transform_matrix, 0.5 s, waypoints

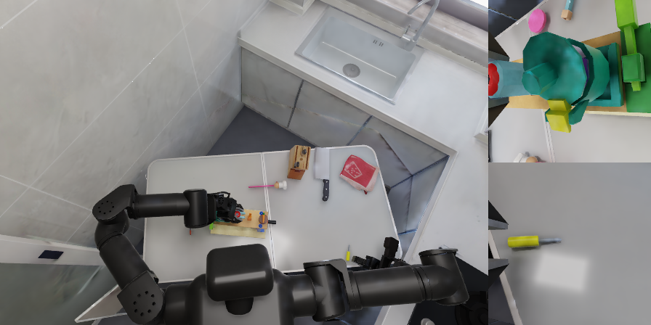R 67 -518 70, 24 30 -92, -42 -82 -38, 31. L 286 -11 205, -13 -47 -87, 97 -24 -1, 35. Camera 76 -20 1373, 35 -2 -93, -8 -100 0
right matrix: 0.873 -0.425 0.241 0.067 -0.483 -0.824 0.297 -0.518 0.073 -0.375 -0.924 0.070; gripper: 0.031
left matrix: 0.207 0.970 -0.130 0.286 0.847 -0.244 -0.472 -0.011 -0.490 -0.013 -0.872 0.205; gripper: 0.035

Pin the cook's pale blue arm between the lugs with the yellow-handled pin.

right matrix: 0.897 -0.392 0.204 0.080 -0.423 -0.895 0.140 -0.496 0.128 -0.212 -0.969 0.026; gripper: 0.030
left matrix: 0.215 0.967 -0.134 0.285 0.844 -0.253 -0.474 -0.010 -0.492 -0.011 -0.870 0.211; gripper: 0.050
